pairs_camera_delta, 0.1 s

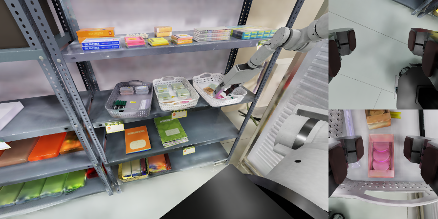R 375 -100 940, -13 39 91, 97 -15 20, 82. L -605 438 447, -13 61 79, 83 -37 42, 102. Base. Head -33 38. Camera 545, -1 -79 -61

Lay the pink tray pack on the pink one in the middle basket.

R: position x=+1 y=+8 z=+6 grip=-1 | L: position x=+0 y=+0 z=+0 rotation rx=+0.1 ry=-0.1 rz=+0.0 | base forward=+0 left=+0 turn_left=+0.0 | head pan=+0.1 tilt=+0.0
